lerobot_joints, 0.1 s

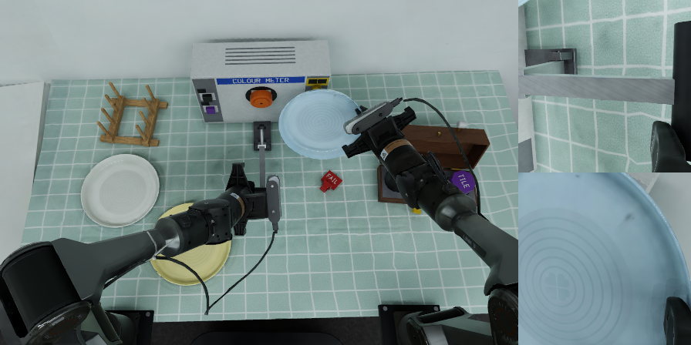R joints 12 85 -40 -11 -16 -17, 408 -200 186, 87 23 -43, 39 -85 34, 3. L joints -53 95 -50 47 25 -1, 278 32 86, 52 -22 -82, -84 1 -54, 18. Camera 3 -5 858, 38 2 -92, 0 -100 -2
{"right_j1.pos": 11.6, "right_j2.pos": 84.6, "right_j3.pos": -39.6, "right_j4.pos": -10.9, "right_j5.pos": -16.1, "right_j6.pos": -16.7, "right_grip.pos": 3, "left_j1.pos": -53.1, "left_j2.pos": 95.2, "left_j3.pos": -49.6, "left_j4.pos": 46.6, "left_j5.pos": 24.5, "left_j6.pos": -1.0, "left_grip.pos": 18}

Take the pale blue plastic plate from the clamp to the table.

{"right_j1.pos": 13.3, "right_j2.pos": 80.8, "right_j3.pos": -39.7, "right_j4.pos": -3.4, "right_j5.pos": -1.1, "right_j6.pos": -18.8, "right_grip.pos": 0, "left_j1.pos": -53.6, "left_j2.pos": 95.1, "left_j3.pos": -49.6, "left_j4.pos": 45.8, "left_j5.pos": 23.6, "left_j6.pos": -1.4, "left_grip.pos": 0}
